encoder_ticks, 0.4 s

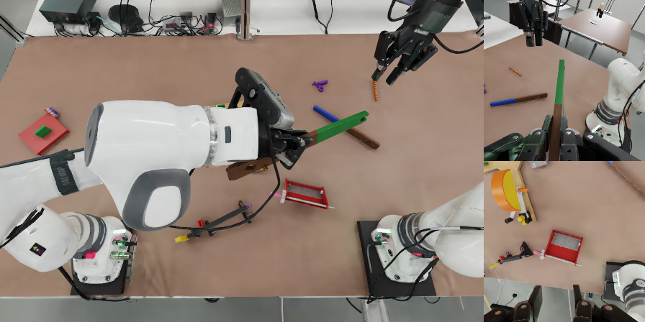R joints 43 -20 -23 -113 16 80 23, 335 -320 465, -39 24 -89, -2 -97 -25, 36. L joints -33 -24 -46 -131 -48 171 15, 149 -95 512, 25 -81 -53, -86 -44 27, 10. Camera -53 19 934, 35 1 -94, 0 -100 -1
2541,1822,1786,763,2225,2957,2310,36,1675,1772,1524,554,1502,3988,2221,10

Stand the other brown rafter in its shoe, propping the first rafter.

2539,1789,1781,647,2132,3094,2147,36,1672,1771,1526,552,1499,3987,2220,0
